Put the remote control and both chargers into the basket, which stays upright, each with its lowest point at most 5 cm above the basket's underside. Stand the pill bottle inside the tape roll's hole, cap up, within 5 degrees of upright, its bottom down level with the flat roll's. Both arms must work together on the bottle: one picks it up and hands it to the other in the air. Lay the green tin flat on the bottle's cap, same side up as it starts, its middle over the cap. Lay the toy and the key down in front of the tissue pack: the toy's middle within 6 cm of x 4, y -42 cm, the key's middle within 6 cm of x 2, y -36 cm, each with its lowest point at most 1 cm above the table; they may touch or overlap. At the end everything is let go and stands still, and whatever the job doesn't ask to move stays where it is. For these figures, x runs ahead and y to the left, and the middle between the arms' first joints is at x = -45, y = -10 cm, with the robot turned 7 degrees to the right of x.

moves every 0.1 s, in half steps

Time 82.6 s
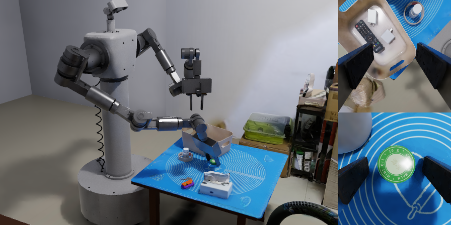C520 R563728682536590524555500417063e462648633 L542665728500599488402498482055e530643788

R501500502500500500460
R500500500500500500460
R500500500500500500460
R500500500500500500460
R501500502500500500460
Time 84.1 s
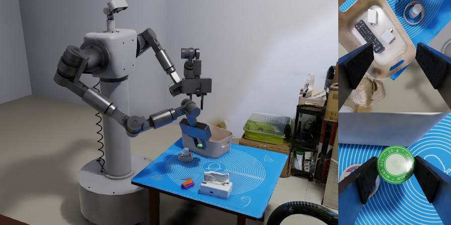C520 R546708691529590533576499434045e457653625 L542665728500599488402498482055e530643788

hold
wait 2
R467500530500494500490e488514513
R404494584501480502490e465538537
R391492594499478503490e459542544
R442496550500488500490e477522524
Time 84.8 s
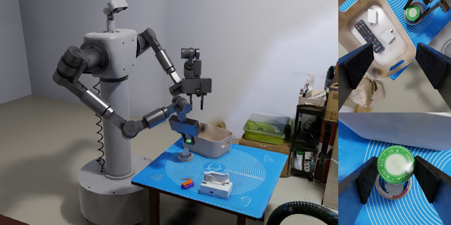C520 R530707705524590536583500444045e452658631 L542665728500599488402498482055e530643788

R487500511
R499500498
hold
hold
R498502494
R494504490
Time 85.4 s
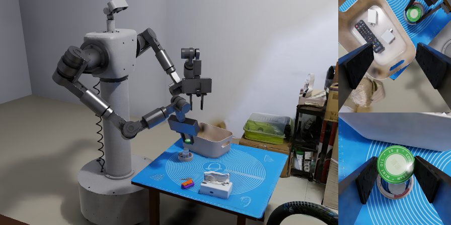C520 R529707704525590536583500444045e451659630 L542665728500599488402498482055e530643788

R492506484
R488508481
R487508477
R486508475
R491506482
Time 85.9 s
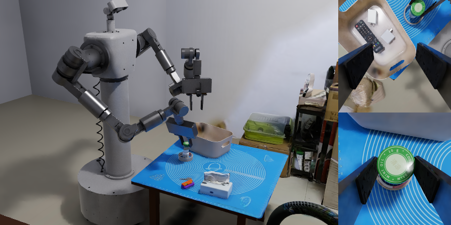C520 R526709699525590536583499444045e447661626 L542665728500599488402498482055e530643788

R493510488
R493514488
R495516491
R497514497
R499506498500500500526
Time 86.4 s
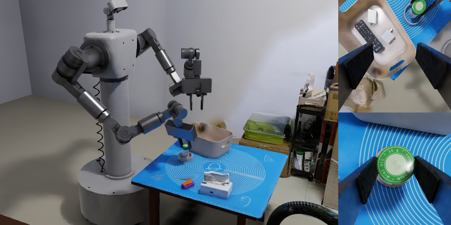C520 R525711697525590536583500444048e445662625 L542665728500599488402498482055e530643788

R500502500500500500526
R500500500500500500519
hold
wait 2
R500476500
R500452500
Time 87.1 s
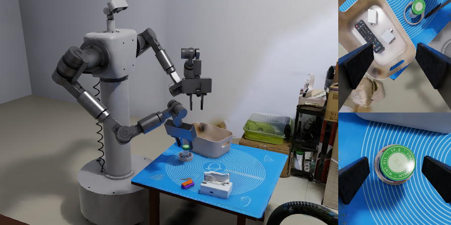C520 R525709697524590536583500444070e446661624 L542665728500599488402498482055e530643788

R500422500
R502404499
R503416501
R503438501
R500468500
